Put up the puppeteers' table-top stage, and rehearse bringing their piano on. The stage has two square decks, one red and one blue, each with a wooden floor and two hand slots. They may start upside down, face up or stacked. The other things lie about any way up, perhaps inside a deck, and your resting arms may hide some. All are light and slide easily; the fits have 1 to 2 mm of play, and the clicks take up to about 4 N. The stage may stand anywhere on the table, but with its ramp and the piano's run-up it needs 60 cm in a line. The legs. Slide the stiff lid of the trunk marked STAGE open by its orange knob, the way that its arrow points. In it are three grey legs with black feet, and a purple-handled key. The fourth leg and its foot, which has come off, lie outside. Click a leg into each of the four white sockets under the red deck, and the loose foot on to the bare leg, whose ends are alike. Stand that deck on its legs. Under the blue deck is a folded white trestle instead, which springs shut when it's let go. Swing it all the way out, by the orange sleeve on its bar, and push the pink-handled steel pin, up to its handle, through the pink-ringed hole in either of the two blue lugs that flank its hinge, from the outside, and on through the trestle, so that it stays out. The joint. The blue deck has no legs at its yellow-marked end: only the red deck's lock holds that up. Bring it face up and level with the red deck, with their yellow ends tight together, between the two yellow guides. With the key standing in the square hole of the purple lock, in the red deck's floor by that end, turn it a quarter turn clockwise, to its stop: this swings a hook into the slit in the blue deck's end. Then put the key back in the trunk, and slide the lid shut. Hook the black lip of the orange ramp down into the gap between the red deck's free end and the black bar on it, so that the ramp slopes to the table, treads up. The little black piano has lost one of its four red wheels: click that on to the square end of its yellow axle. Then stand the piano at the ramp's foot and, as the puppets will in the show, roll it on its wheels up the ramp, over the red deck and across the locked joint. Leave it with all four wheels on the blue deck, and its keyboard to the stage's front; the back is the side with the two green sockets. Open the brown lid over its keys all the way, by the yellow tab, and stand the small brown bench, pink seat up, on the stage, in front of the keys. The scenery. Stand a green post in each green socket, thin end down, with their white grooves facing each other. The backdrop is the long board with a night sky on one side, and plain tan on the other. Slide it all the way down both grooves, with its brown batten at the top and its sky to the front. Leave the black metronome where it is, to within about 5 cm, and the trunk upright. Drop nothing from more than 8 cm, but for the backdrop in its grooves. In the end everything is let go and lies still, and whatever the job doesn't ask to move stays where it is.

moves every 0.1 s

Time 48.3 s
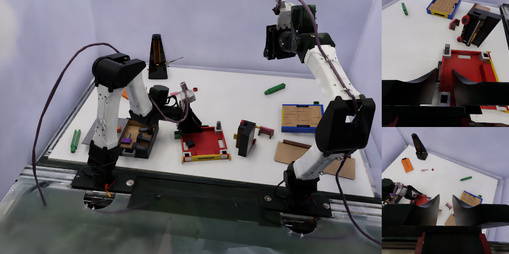C540 R564634502472538588595501530034 L510710499595527514516496401040

L487452494496493492500
L495458497493489492500
L496464500490485492500
L495464502489482492500
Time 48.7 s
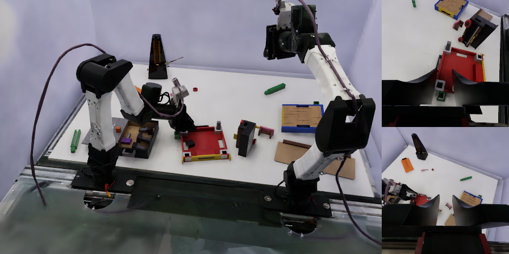C540 R564634502472538588595501530034 L502706497592531524531483406040

L496462503490481492500
L495461505490481491500
L495462505490480491500
L493466504489480491500
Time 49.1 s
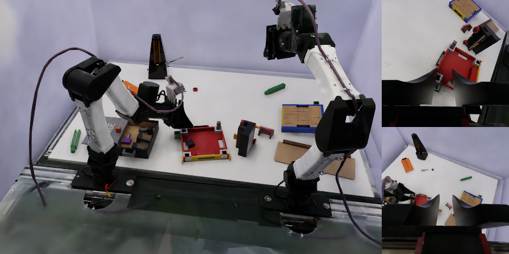C540 R564634502472538588595501530034 L498704496586536537547472416040

L493467503489480492500
L493467503489480492500
L492467503489480491500
L492468503489479491500
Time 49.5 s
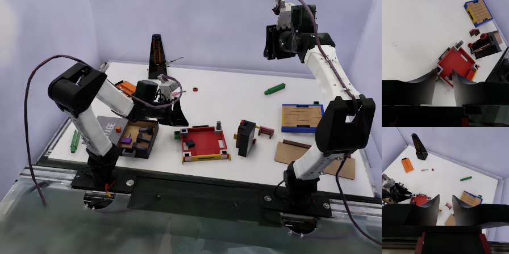C540 R564634502472538588595501530034 L492702495575545549566460436040

L492469503489479491500
L492470503489479491500
L492468504489479491500
L493466506490479490500
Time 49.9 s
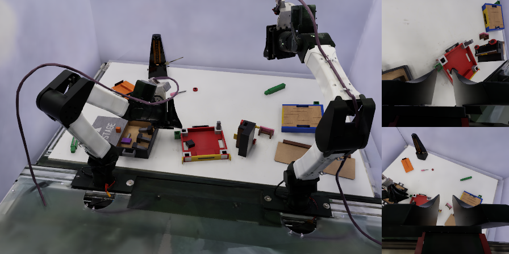C540 R564634502472538588595501530034 L486704493563556554577454457040

L495462508491479490500
L496460510492478489500
L496460510492478489500
L495462509492478489500
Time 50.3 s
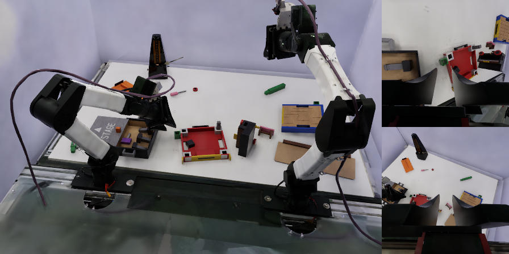C540 R564634502472538588595501530034 L480704491548568556586451486040

L495463509492478489500
L494464509492477489500
L495465510493477489500
L494466511493476490500
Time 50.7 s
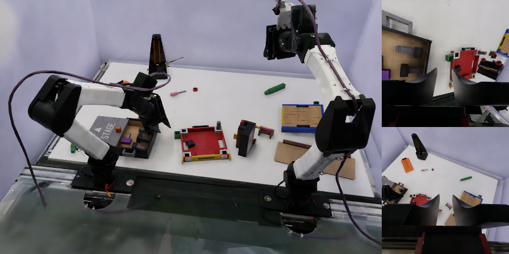C540 R564634502472538588595501530034 L475703489536577553587452509040

L493467512493476490500
L494468512493476490500
L494471512493476490500
L494475510492476491500
